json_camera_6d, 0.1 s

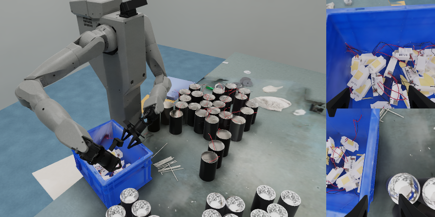R -212 258 1184, 37 43 82, 75 38 -54, 35. L -202 189 1402, -64 76 -9, -61 -44 66, 66. Camera 1212, 0 -83 -56
{"right": {"position": [-0.212, 0.258, 1.184], "rotation": [0.544, -0.819, 0.183, 0.752, 0.380, -0.539], "gripper": 0.035}, "left": {"position": [-0.202, 0.189, 1.402], "rotation": [-0.463, -0.477, -0.747, -0.609, -0.440, 0.659], "gripper": 0.066}}

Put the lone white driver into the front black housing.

{"right": {"position": [-0.212, 0.258, 1.184], "rotation": [0.545, -0.819, 0.183, 0.752, 0.380, -0.539], "gripper": 0.036}, "left": {"position": [-0.198, 0.167, 1.421], "rotation": [-0.580, -0.494, -0.648, -0.508, -0.403, 0.761], "gripper": 0.066}}
